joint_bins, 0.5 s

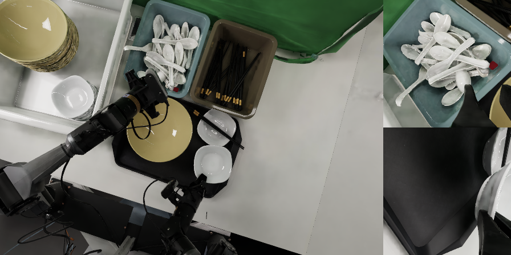R joints 73 79 -25 -62 57 50, 210 -174 82, 70 -19 -69, 65 -23 72, 3. L joints -35 105 -93 20 45 1, 440 48 195, 61 -16 -78, -64 -68 -36, 35. Camera 301 -111 966, 7 2 -100, 30 -95 0

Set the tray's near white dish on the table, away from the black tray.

99 95 125 131 145 104 0 114 100 156 137 128 149 92
